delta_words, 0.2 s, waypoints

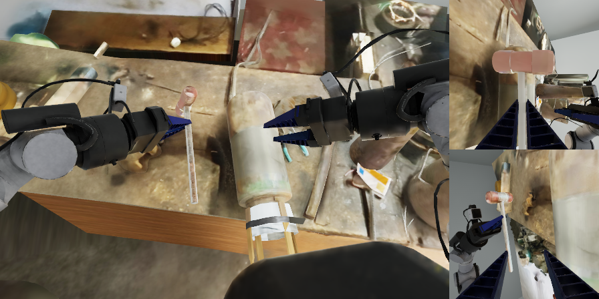R 102 488 297, -86 47 18, 48 88 -4, 56. L -87 510 332, 67 49 56, 54 -84 8, 13. Camera 719, 0 89 46, 100 0 0

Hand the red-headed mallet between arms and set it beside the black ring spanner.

R right 15 down 6 near 7 tipaway 1 cw 3 tipright 12 open 1 L left 29 down 18 away 27 tipnear 2 tipleft 13 close 13
